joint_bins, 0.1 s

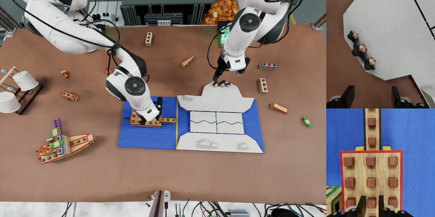R joints 10 50 40 -77 -33 115 -33, 583 -82 116, 0 -2 -100, 100 -5 0, 22. L joints -31 -13 0 -150 0 137 -87, 363 316 173, 0 0 -100, 83 -55 0, 58. Camera 826 30 936, -33 -2 -94, 0 100 -2

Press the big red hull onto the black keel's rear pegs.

127 126 129 127 129 127 128 63 128 128 128 128 128 128 128 167
